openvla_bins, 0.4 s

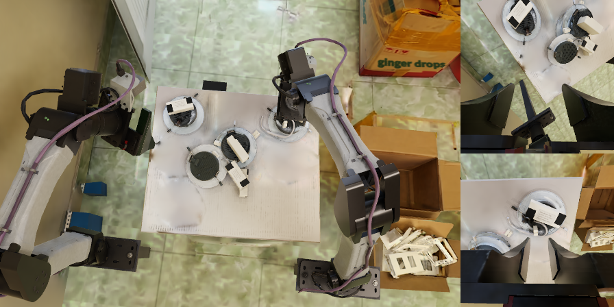R 158 -101 1005, 3 -7 100, 99 10 -3, 32. L -215 -44 892, 49 -9 87, 80 45 -41, 86. Camera 1037, 0 -25 -97

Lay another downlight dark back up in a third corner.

153 151 101 135 105 119 157 142 137 136 142 125 160 255
